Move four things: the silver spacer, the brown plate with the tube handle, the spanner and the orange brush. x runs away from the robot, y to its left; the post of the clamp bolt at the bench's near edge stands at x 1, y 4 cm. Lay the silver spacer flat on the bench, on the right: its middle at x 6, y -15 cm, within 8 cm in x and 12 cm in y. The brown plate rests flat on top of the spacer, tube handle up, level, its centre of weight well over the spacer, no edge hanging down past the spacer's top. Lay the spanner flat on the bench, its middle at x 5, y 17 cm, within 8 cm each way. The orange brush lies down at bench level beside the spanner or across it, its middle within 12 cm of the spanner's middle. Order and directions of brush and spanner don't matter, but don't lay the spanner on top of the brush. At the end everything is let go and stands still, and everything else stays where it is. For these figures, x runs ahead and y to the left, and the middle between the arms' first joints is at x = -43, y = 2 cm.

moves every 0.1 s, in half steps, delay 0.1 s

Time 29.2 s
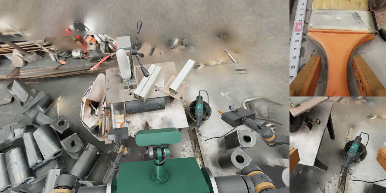C563 R616753358472567569595506532069e688659272 L443831355491571570599500512027e433789230

L500502500500500500514
L500500500500500500511
hold
hold
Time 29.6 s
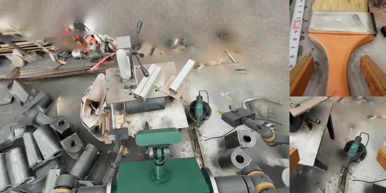C563 R616753358472567569595506532069e688659272 L443831355491571570599500512040e433789230

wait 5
L502486499
L501472497
L504438495
L508410490
L516392492506506506500
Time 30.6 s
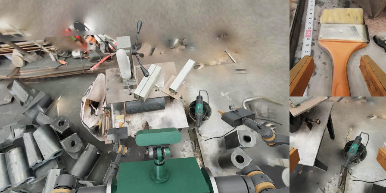C563 R616753358472567569595506532069e688659272 L443819354490571570599501513040e435788231

L521380496509512511500
L531398505518522522500
L535418511526530531500
L535446511525532534495
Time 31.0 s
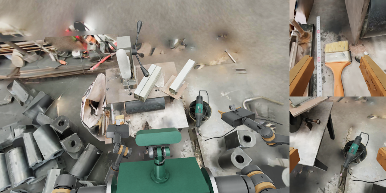C563 R616753358472567569595506532069e688659272 L449797354491560580599517498040e433789232

L533462515526532536495
L533468515527532537500
L533468515526534536500
L530468515525534537495e445504505
